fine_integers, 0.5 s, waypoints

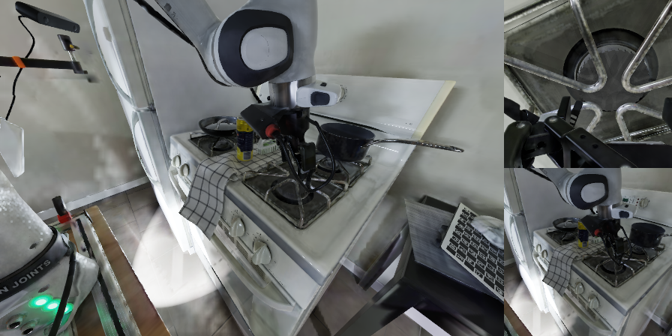R 491 -274 57, 18 -13 -98, 58 82 0, 87. Camera 136 -408 282, 67 52 -53, 63 -78 4
49138,-27393,5748,8869,27912,-1013,8732

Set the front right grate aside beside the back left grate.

49898,-28054,2187,8980,27816,-997,5580
